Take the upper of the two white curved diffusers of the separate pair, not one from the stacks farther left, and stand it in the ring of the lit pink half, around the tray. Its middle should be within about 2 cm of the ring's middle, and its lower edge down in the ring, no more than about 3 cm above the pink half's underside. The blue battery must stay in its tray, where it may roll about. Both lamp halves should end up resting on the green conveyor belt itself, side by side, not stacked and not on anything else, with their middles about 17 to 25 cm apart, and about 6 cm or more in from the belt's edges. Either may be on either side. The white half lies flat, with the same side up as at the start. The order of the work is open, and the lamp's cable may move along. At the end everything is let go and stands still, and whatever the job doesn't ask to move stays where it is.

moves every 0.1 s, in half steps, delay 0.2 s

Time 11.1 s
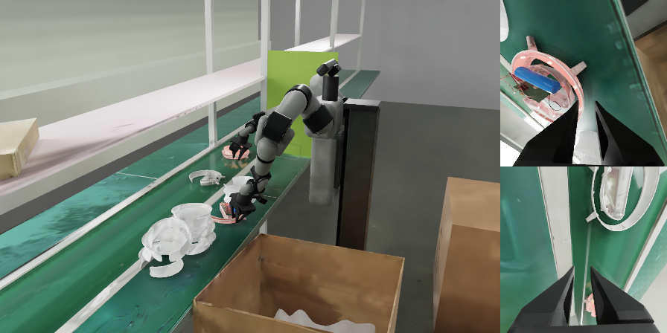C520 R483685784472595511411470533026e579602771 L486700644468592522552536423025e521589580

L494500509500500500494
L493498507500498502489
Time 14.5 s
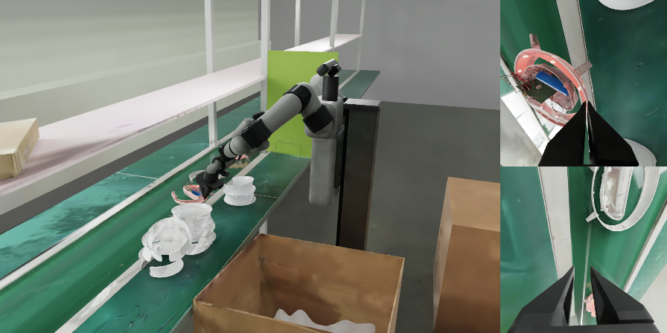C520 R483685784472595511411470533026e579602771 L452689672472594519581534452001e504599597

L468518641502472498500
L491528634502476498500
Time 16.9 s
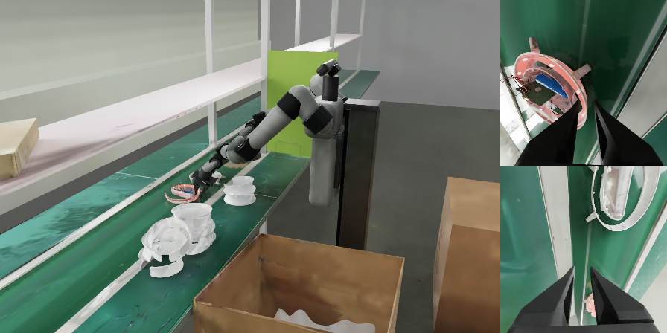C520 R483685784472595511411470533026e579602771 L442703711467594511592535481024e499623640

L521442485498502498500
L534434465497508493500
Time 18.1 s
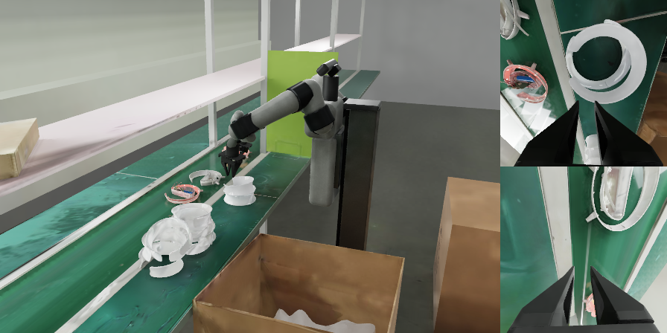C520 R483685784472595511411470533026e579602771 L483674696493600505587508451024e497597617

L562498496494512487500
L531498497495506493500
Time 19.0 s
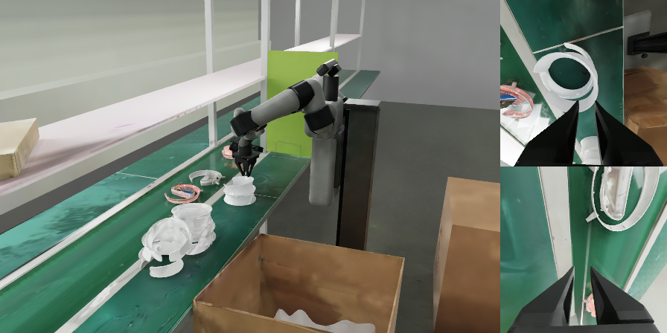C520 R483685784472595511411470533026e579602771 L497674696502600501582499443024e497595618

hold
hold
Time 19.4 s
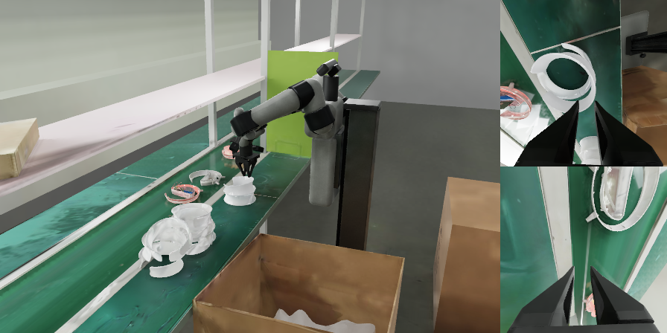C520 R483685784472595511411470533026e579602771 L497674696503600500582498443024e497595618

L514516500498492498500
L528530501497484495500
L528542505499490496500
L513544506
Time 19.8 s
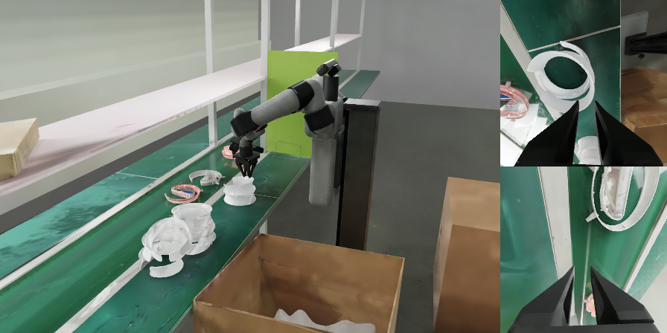C520 R483685784472595511411470533026e579602771 L499676695504600499584496446024e496597619

L497534504
L493524503
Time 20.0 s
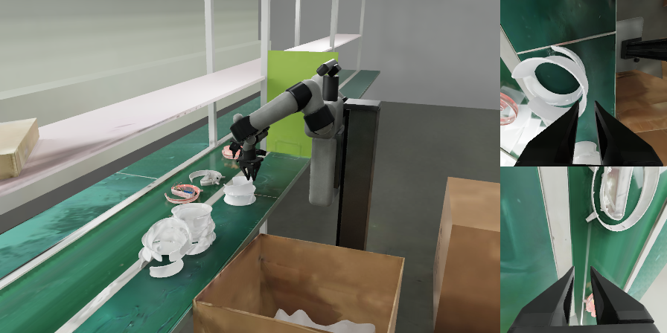C520 R483685784472595511411470533026e579602771 L502679695507600499585494448024e496601620

L495510507503500505495
L495506507503500505495
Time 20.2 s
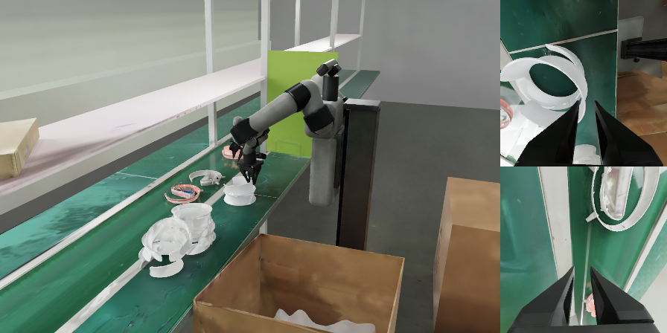C520 R483685784472595511411470533026e579602771 L503683695507600498585493448024e496603620

L495504505502500502492
L493502505502500502492
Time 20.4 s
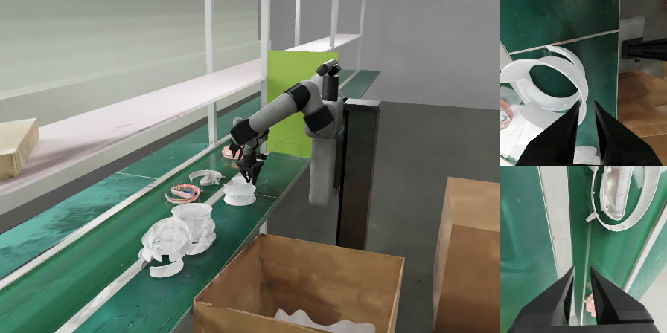C520 R483685784472595511411470533026e579602771 L503683695507600499585494448020e496604620

L493502503502498502492
L493502503502498502494e499490508
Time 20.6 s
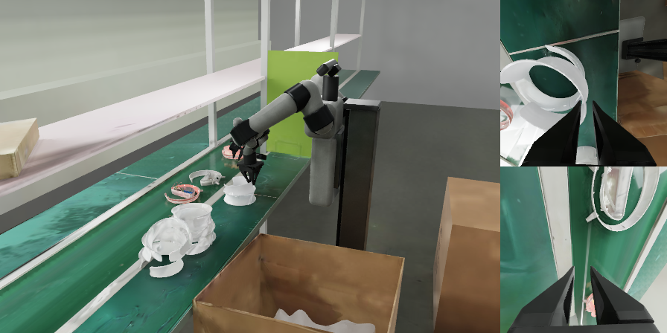C520 R483685784472595511411470533026e579602771 L503683695507600499585494448016e496604620

L493486503502500502495e497478506
L498468502500500502495
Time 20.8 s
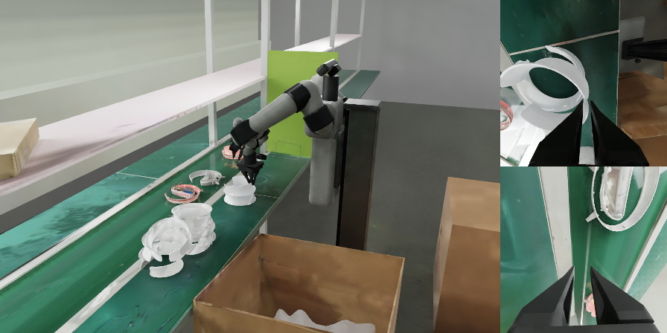C520 R483685784472595511411470533026e579602771 L502684695506600499585494448010e496603620

L498456502500500500495
L500450500500500500495
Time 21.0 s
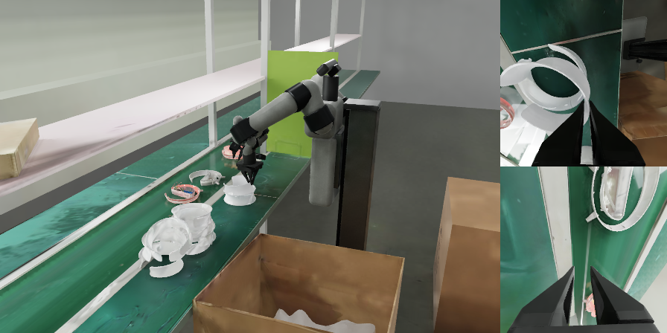C520 R483685784472595511411470533026e579602771 L502682695505600500585496448007e496601621

L496452499500498500506
L496460497
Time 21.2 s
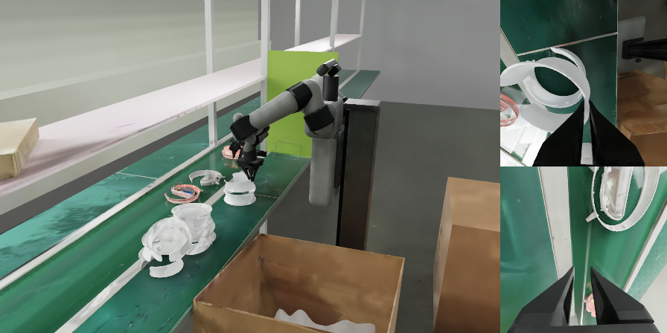C520 R483685784472595511411470533026e579602771 L502679696505600499585495447007e496599621

L498478498
L498490498
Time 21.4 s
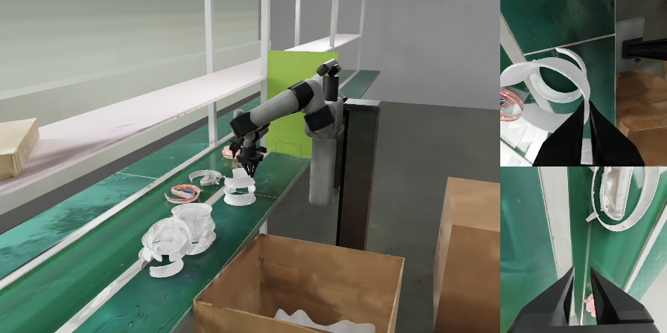C520 R483685784472595511411470533026e579602771 L502674696505600500585495447007e496596621

L500496498
L500496498
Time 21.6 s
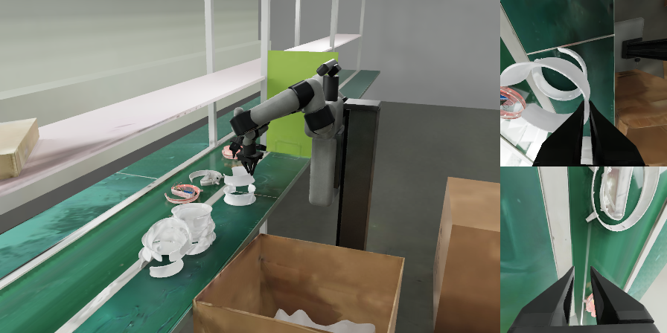C520 R483685784472595511411470533026e579602771 L502673696505600500585496447007e496595620

L500496498
L498496500
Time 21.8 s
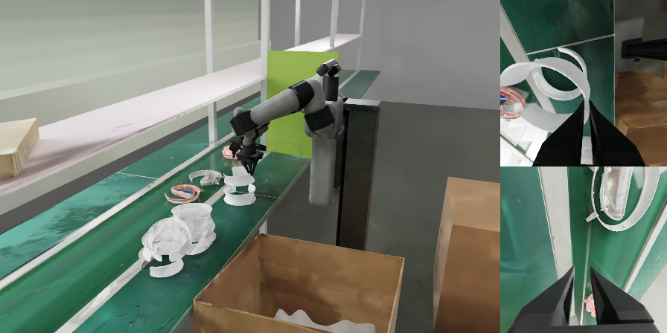C520 R483685784472595511411470533026e579602771 L502673696505600499585495447007e496595620

hold
hold
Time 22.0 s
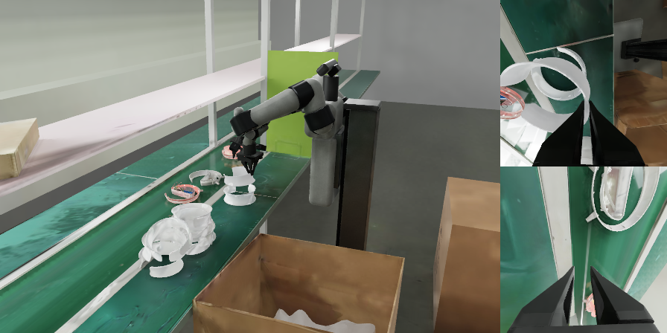C520 R483685784472595511411470533026e579602771 L502673696505600499585495448007e496595620

hold
hold
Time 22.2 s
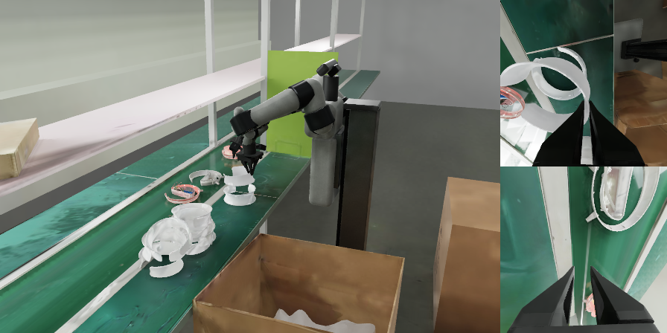C520 R483685784472595511411470533026e579602771 L502672696505600499585495448007e496595620

L481502503
L461504505502502502500
L423508511503504505500
L396510513503506507500
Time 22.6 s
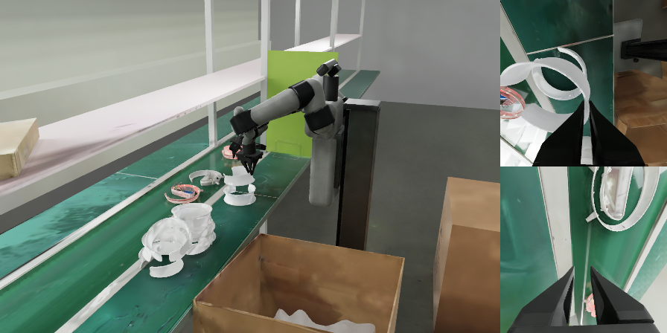C520 R483685784472595511411470533026e579602771 L501672696506600500585495447007e496594620

L374510515503506509500
L367512518505508507500
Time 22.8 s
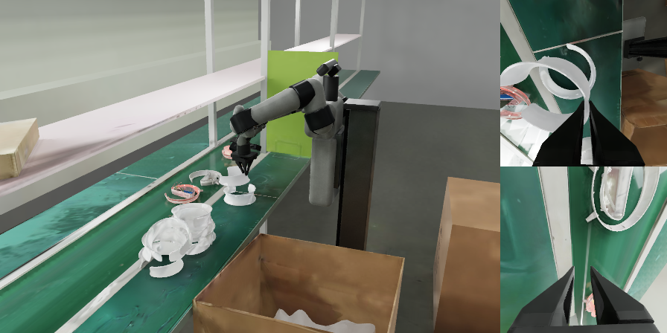C520 R483685784472595511411470533026e579602771 L493673697505600501584496446007e496593620

L367514520505508507500
L372514523505510507500
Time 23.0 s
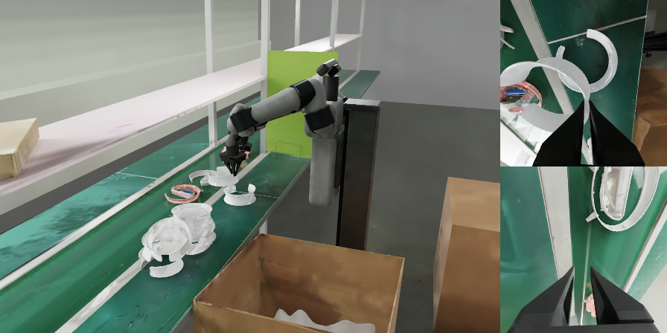C520 R483685784472595511411470533026e579602771 L480674699503600502583499444007e496592620

L379520522503510505500
L378522524504510503500
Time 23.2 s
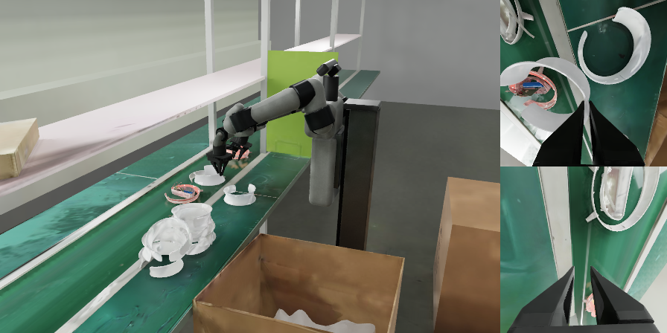C520 R483685784472595511411470533026e579602771 L465675700500600504581503442007e496593622

L393526522504508503500
L411530521502508502500
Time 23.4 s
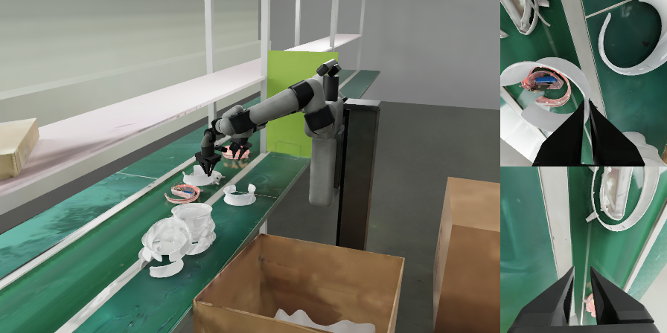C520 R483685784472595511411470533026e579602771 L452676702498600506580505440007e495595626

L457538517500506500500
L488542512
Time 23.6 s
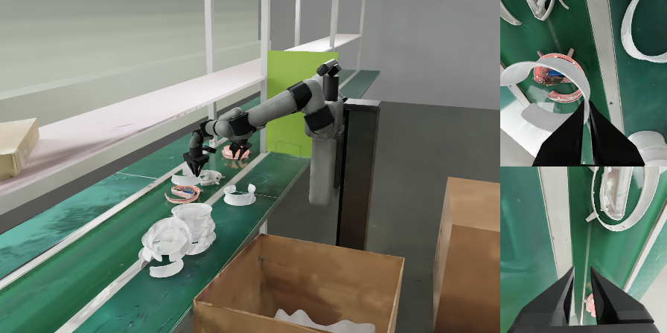C520 R483685784472595511411470533026e579602771 L438678704496600507578508438007e494599632

L506530511
L503516507
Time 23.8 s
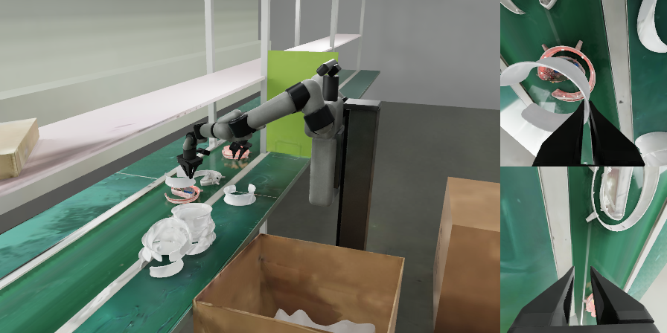C520 R483685784472595511411470533026e579602771 L435680704496600507578508438007e494601635

L497504504
L497502504
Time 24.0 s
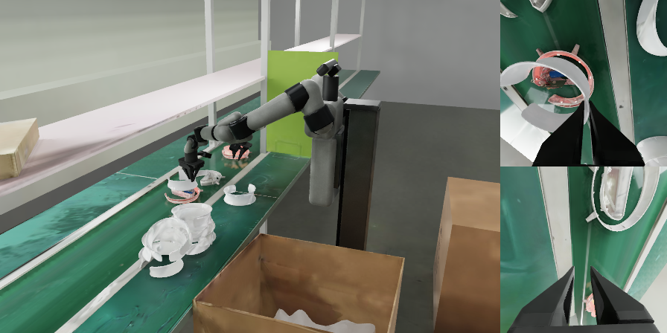C520 R483685784472595511411470533026e579602771 L437683705498600507578506437007e494602636

L499502504
L499504504
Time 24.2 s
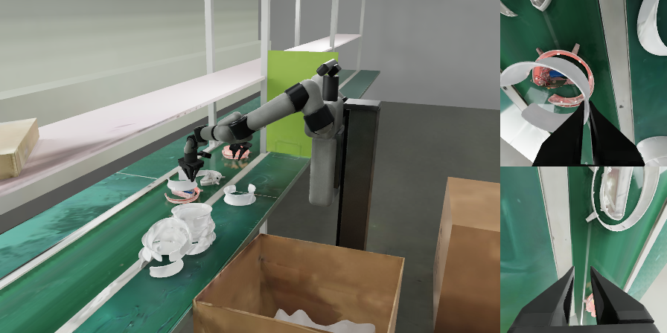C520 R483685784472595511411470533026e579602771 L436683705498600507578506438007e494602636

L500502502
hold
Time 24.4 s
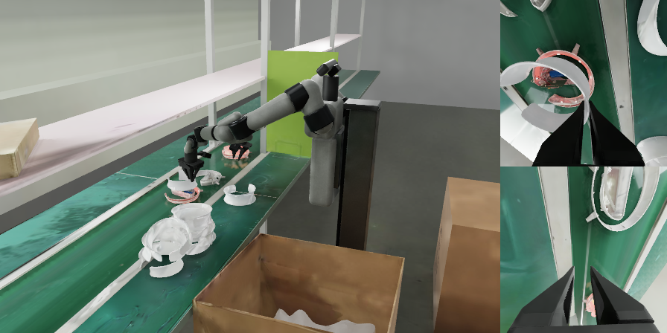C520 R483685784472595511411470533026e579602771 L436683705497600507578507437007e494602636

hold
hold
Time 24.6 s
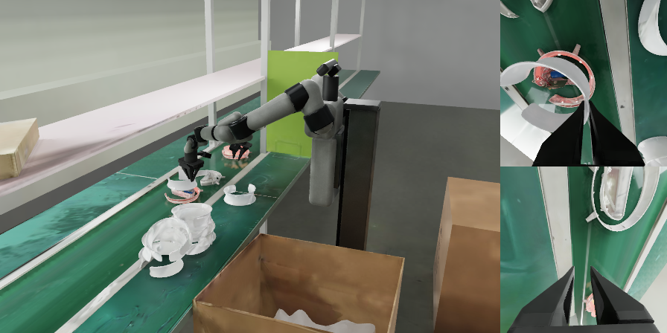C520 R483685784472595511411470533026e579602771 L436683705497600507577507437007e494603637

L500520502502502500500
L499538504
L502552500
L506550501
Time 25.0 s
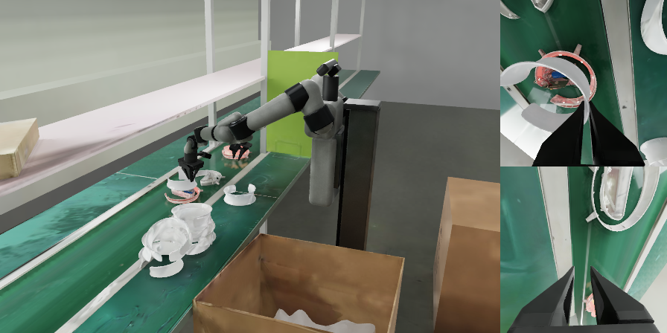C520 R483685784472595511411470533026e579602771 L436685706496600508577508436007e494604637

L504536503
L501530504
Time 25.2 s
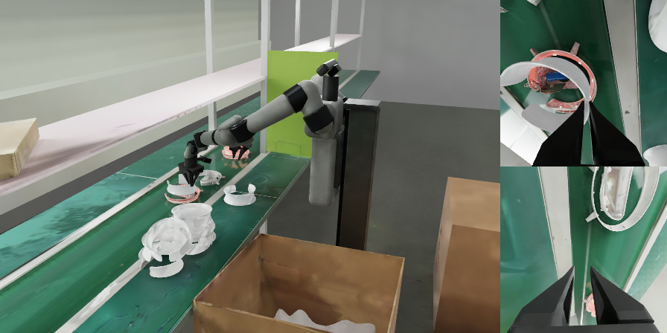C520 R483685784472595511411470533026e579602771 L436690705496600508577508436007e494606638

L498528500
L498528498
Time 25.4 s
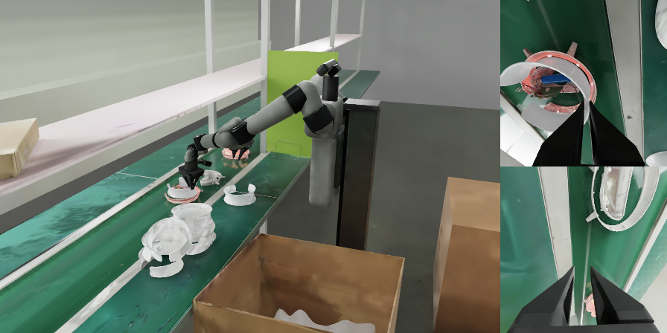C520 R483685784472595511411470533026e579602771 L436693705496600508577508436007e495608639

L500524498
L502518502
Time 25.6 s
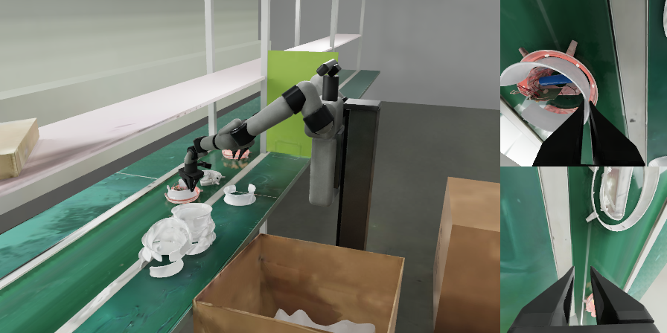C520 R483685784472595511411470533026e579602771 L436696705496600508576508436007e495609641

L503510505502500500514
L502504502502500500514
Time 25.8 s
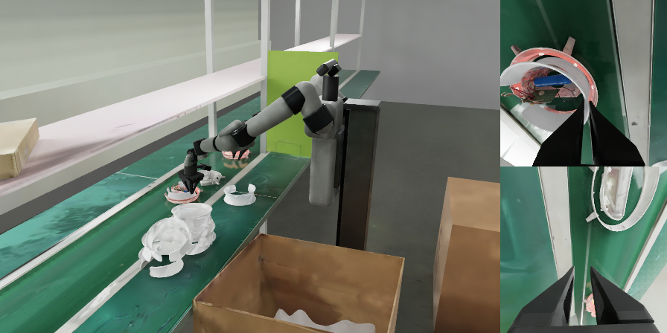C520 R483685784472595511411470533026e579602771 L435698705496600508577508436007e495611641

L502504500500500500510
hold
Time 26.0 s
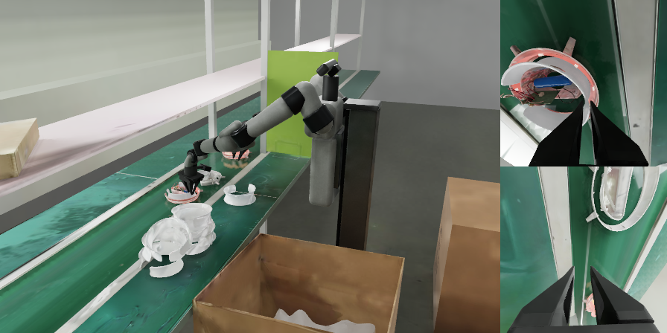C520 R483685784472595511411470533026e579602771 L435699705496600508577508436015e495611642

hold
hold
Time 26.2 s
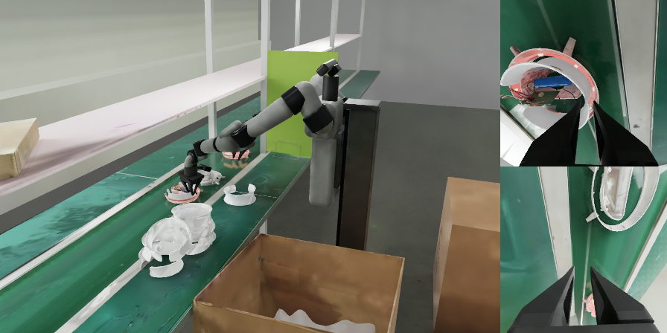C520 R483685784472595511411470533026e579602771 L435699705496600508577508436020e495611641

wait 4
L502484498
L503470496
L503448494
L499436484
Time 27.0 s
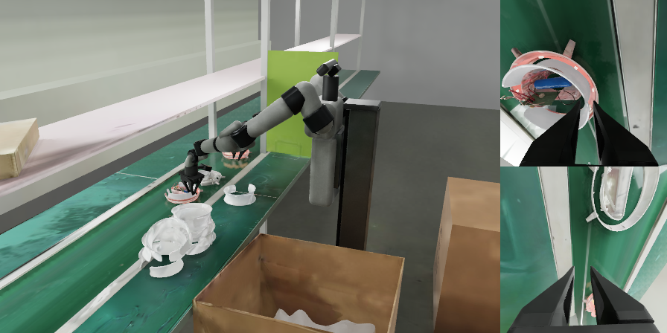C520 R483685784472595511411470533026e579602771 L436698706496600509576509436020e495611641

L520432477
L543434473
